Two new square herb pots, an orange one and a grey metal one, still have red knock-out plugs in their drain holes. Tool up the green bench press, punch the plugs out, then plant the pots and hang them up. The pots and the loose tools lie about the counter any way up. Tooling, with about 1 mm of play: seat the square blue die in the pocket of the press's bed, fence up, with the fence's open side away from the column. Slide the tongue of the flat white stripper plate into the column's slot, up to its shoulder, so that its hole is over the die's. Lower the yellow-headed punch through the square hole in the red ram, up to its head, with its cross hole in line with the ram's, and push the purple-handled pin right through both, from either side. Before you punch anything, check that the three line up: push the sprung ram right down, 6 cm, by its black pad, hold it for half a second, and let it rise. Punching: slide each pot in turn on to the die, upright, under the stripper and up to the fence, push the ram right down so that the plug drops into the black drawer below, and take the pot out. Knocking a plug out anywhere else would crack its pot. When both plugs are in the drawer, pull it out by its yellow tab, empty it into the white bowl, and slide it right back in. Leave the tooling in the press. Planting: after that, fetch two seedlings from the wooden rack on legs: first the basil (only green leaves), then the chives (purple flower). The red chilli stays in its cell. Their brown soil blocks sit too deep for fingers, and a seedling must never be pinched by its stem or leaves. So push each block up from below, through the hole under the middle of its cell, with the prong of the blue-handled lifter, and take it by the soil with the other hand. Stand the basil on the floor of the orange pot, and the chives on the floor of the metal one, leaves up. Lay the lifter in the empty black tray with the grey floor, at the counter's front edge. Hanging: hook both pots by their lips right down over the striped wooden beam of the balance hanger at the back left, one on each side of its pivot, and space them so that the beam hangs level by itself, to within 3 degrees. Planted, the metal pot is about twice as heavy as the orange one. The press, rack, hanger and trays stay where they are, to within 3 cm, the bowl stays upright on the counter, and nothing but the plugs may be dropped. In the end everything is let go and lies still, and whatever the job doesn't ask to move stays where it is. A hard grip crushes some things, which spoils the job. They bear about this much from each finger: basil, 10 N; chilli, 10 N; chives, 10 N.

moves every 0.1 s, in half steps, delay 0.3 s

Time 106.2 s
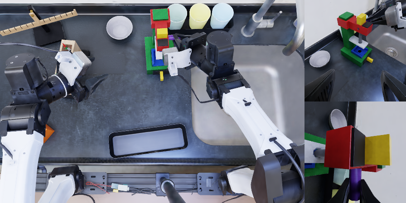C576 R516673346446544572495413549014 L465656315571540557563500422059

hold
hold
hold
hold
hold
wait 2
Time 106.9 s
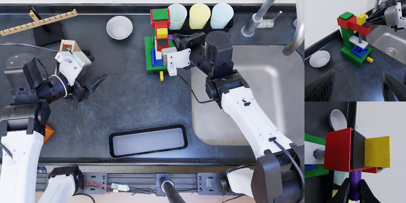C576 R515673346447544572495413549014 L465656315571540557563500422059

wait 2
R499500498
R500500500500500500490
R500500500500500500530
R500500500500500500530
R503500500500502500523
R518504506500506500500
